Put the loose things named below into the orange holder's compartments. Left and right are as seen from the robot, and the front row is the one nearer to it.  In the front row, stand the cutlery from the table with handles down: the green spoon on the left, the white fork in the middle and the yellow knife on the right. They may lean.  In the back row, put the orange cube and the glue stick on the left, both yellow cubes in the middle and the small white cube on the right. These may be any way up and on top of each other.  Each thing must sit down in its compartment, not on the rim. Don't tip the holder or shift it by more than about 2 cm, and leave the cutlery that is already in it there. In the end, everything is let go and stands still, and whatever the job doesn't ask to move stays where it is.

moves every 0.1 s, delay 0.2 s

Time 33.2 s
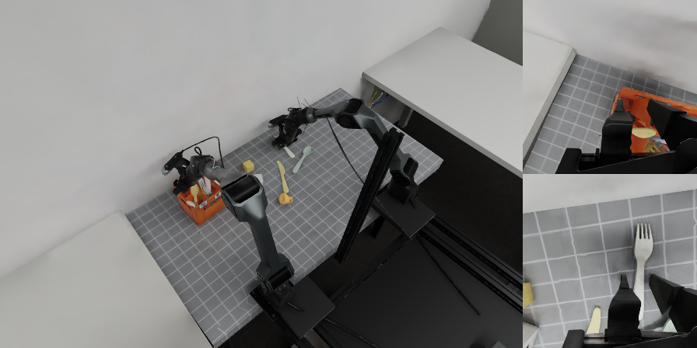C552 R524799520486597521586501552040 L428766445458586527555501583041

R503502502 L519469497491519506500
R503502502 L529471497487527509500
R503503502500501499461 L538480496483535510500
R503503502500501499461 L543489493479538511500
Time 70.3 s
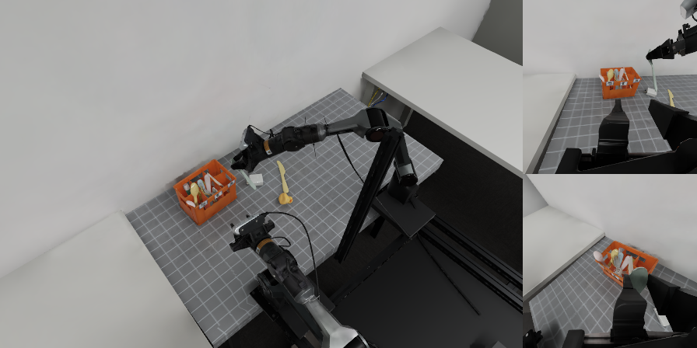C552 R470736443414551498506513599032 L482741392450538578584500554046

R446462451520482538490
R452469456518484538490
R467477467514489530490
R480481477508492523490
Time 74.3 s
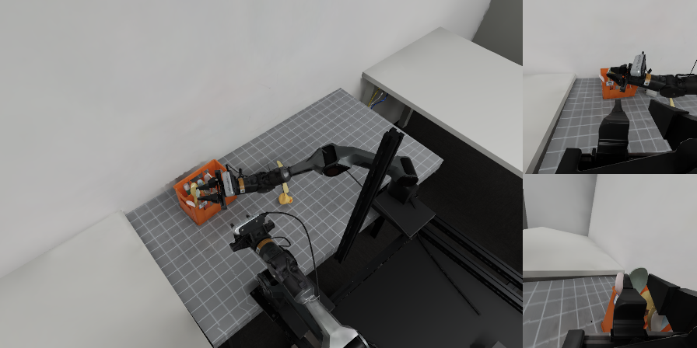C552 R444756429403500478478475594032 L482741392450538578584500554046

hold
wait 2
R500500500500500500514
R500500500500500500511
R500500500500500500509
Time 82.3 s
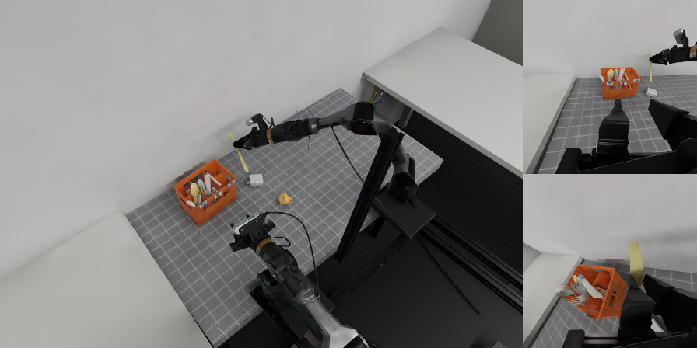C552 R471749480407537507525548584021 L482741392450538578584500554046

R475437452518463531490
R486452455518463527490
R494464458518463523490
R501477468515471517490
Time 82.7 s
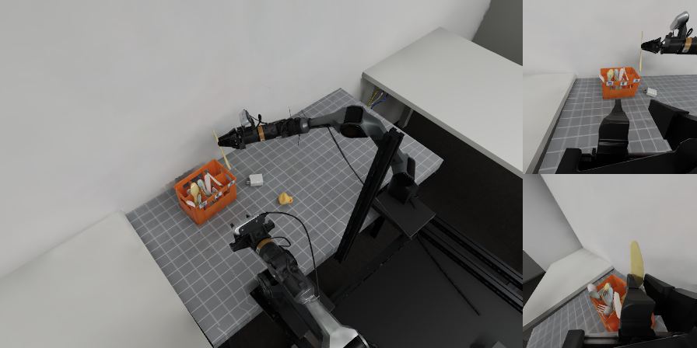C552 R460734467404508472476531592021 L482741392450538578584500554046

R505484477511479511490
R505485486506488507490
R504483491503494505490
R503481494501497505490
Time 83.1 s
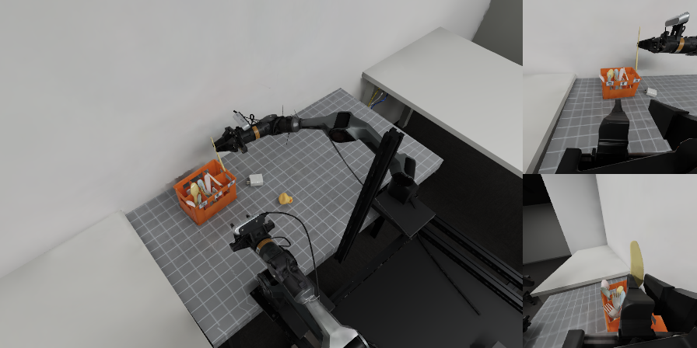C552 R459733459414503448449515585021 L482741392450538578584500554046

R502480496501498505490
R502480496500499505490
R502480496500499504490
R501482497500499504490
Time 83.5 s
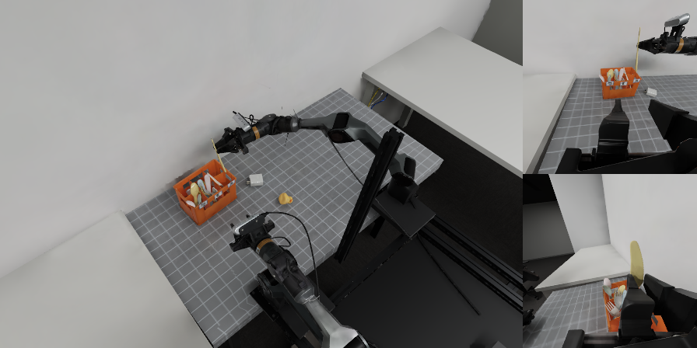C552 R460733459415503447448514584021 L482741392450538578584500554046

R501484497500499503490
R501489498
R501494499
R500498499
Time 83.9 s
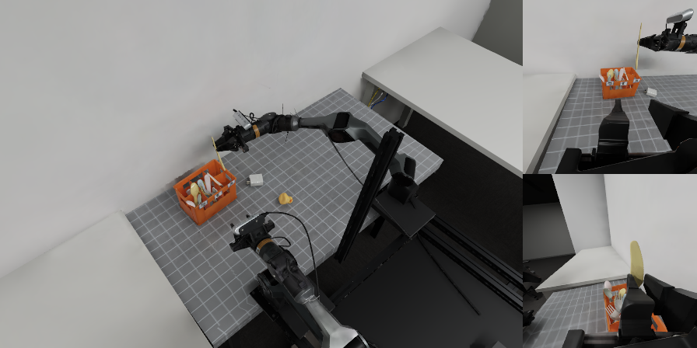C552 R460729458416500446447512584021 L482741392450538578584500554046

hold
hold
hold
R500504499
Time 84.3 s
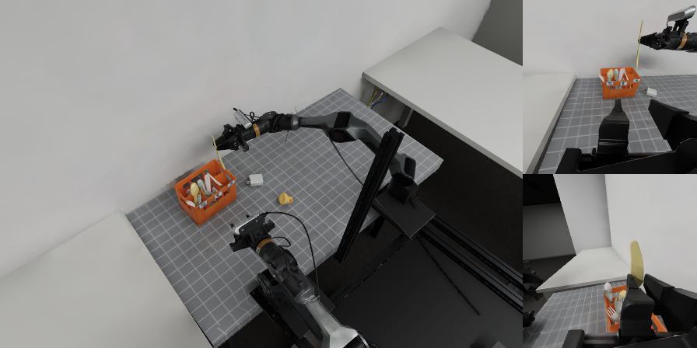C552 R460729458416500446446512584021 L482741392450538578584500554046

R501508498
R502518498500500501490
R504530497
R505539496
R505545497
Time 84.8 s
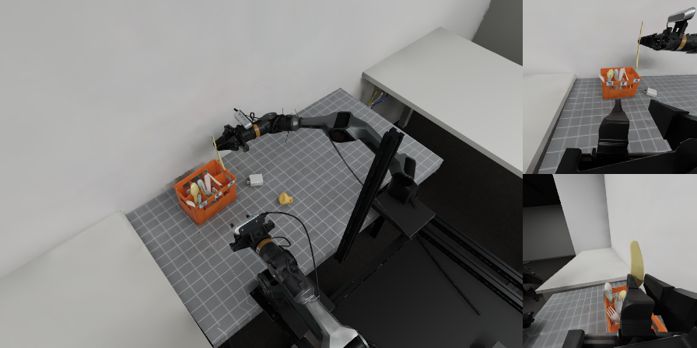C552 R461730458416498446447512584021 L482741392450538578584500554046

R504548497
R505548497
R505546496
R505544496
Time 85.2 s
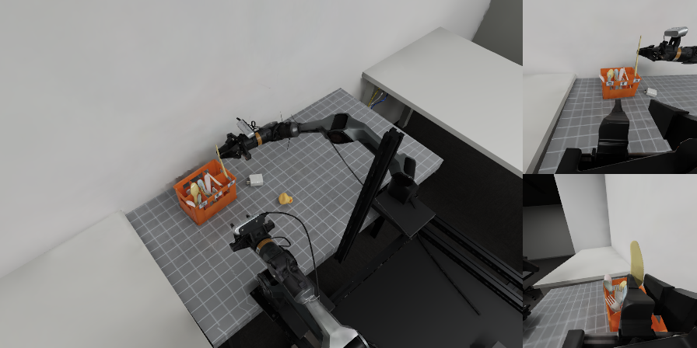C552 R462742458415498447447512584021 L482741392450538578584500554046

R505540496
R505538497
R504530497
R504524497
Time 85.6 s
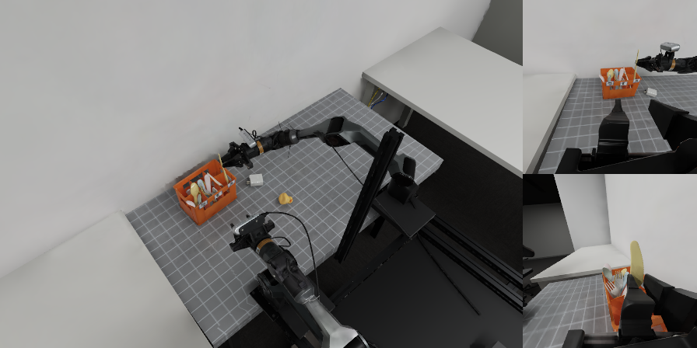C552 R463753457415498447447512584021 L482741392450538578584500554046

R503517497
R503512497
R503511497
R503510497
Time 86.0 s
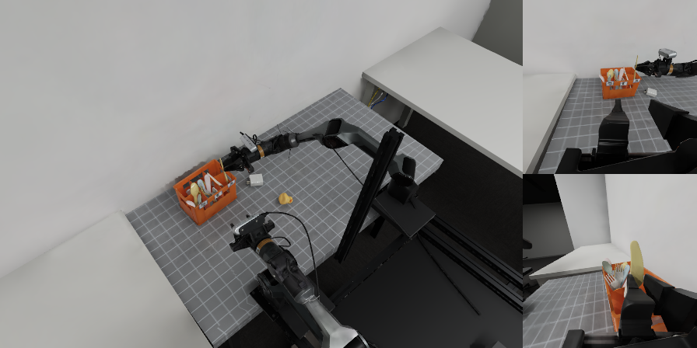C552 R464757457415498447447511584021 L482741392450538578584500554046

R502510497
R502510497
R502509498
R502507498
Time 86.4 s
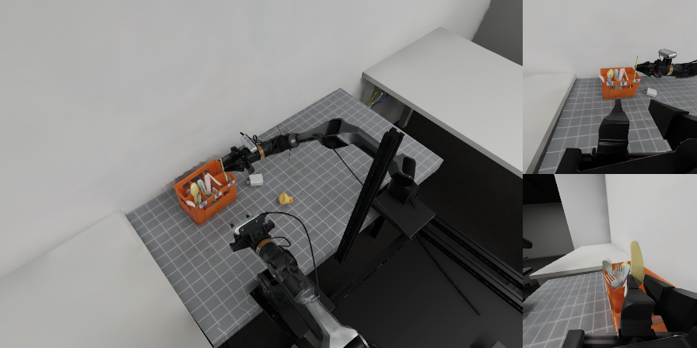C552 R464758457415498447447512584021 L482741392450538578584500554046

R501504498
hold
hold
hold
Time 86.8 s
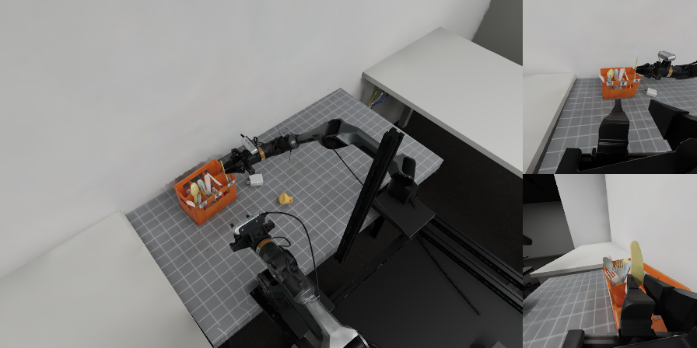C552 R465759457416499446447512584021 L482741392450538578584500554046

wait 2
R500499500500500500514
R500499501500500500512
R500499501500500500509
hold
R503496503
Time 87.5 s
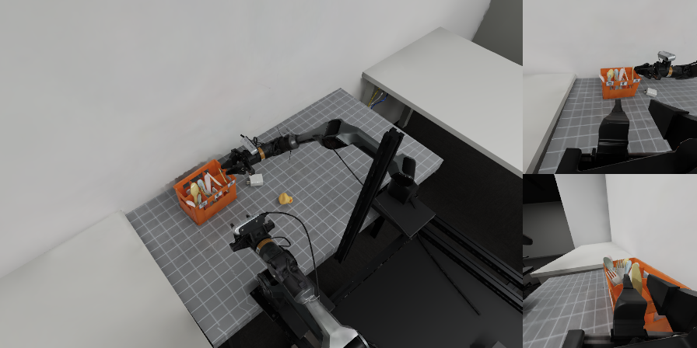C552 R465759457416499446447512584032 L482741392450538578584500554046

R506492505
R511486509501504500500
R514477515502508500500
R513476516506519498509
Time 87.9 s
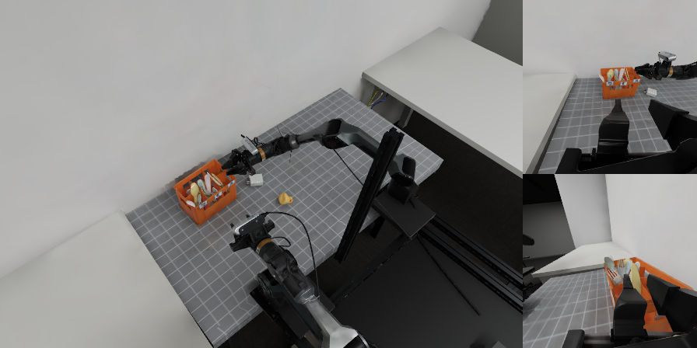C552 R466759456416500446447513584032 L482741392450538578584500554046

R510479515509529495509
R515484507513534489512
R522487497514534483508
R533487491513529479507
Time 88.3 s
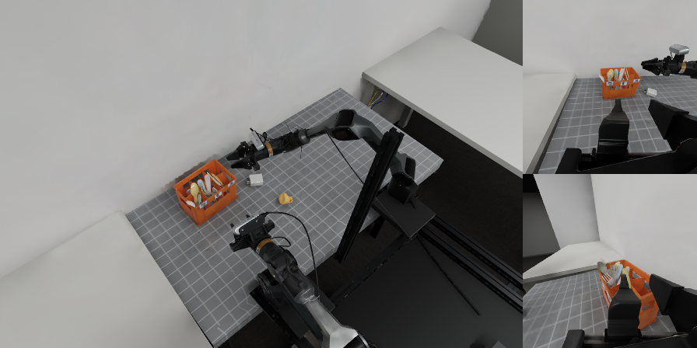C552 R471752461405508470471508595044 L482741392450538578584500554046

R541487491511524478500
R537491495507516482500
R529496499503510486500
R517500501501505492500
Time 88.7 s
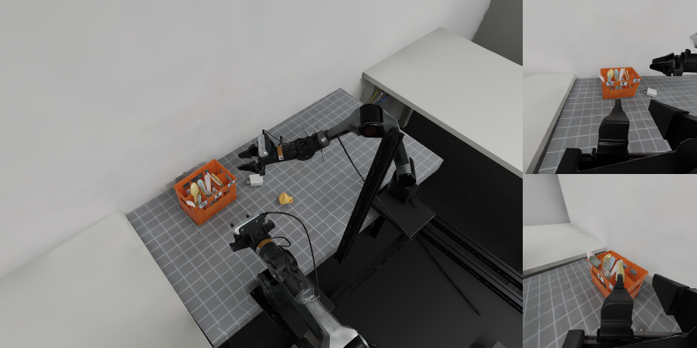C552 R482746456405531500499497600050 L482741392450538578584500554046

R509502501501502495500
R504501501
hold
hold
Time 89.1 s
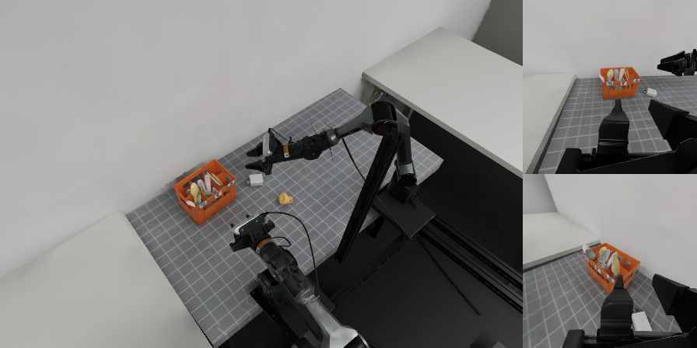C552 R486746457407537504503496600050 L482741392450538578584500554046

R501499499
hold
hold
hold
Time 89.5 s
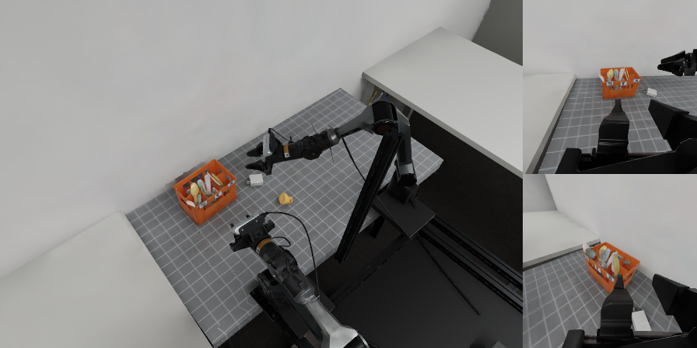C552 R486746457407538504503496600050 L482741392450538578584500554046

hold
hold
hold
hold
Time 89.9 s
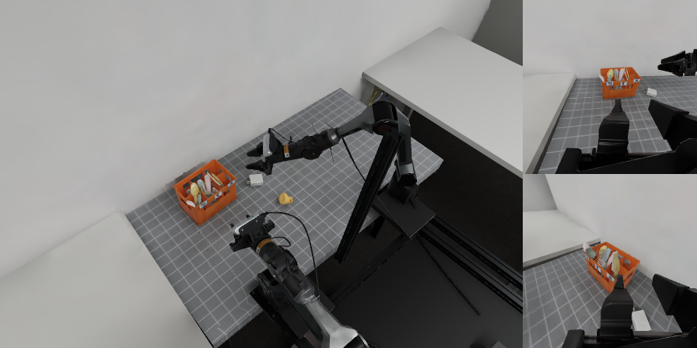C552 R486746457407538504503496600050 L482741392450538578584500554046

hold
hold
hold
hold
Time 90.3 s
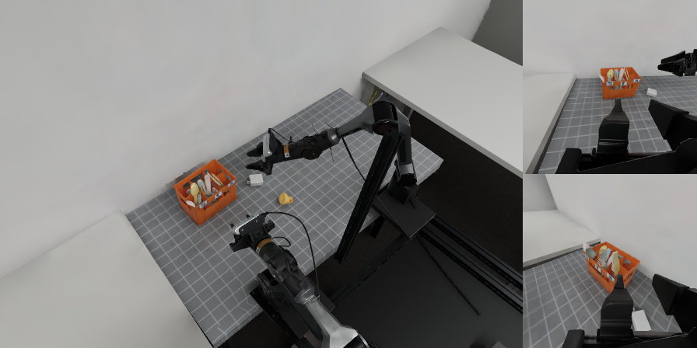C552 R486746457407538504503496600050 L482741392450538578584500554046

hold
hold
hold
hold
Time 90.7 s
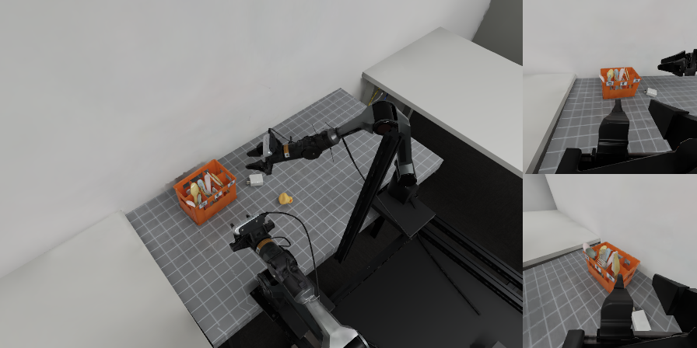C552 R486746457407538504503496600050 L482741392450538578584500554046

done
